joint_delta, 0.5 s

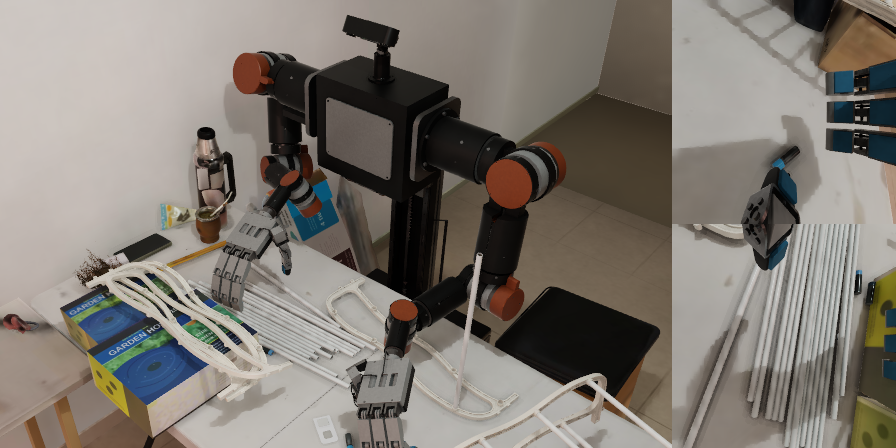R joints 107 -107 23 79 -53 -63 -112, 366 -89 120, -24 5 -97, -90 37 24, 140, tips -102 -34 149, -164 -200 127, -134 -218 126, -104 -235 124. L joints -98 -89 -81 79 -102 36 -62, 566 483 98, -19 30 -94, 58 80 14, 51, tips -101 61 138, -105 125 139, -78 141 138, -49 152 132. Camera 1417 1106 1380, -62 -55 -56, -67 75 0

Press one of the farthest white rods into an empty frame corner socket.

R356479726545365642325501t500500500i500500500m500500500r500500500 L500500500500500500500503t500500500i500500500m500500500r500500500
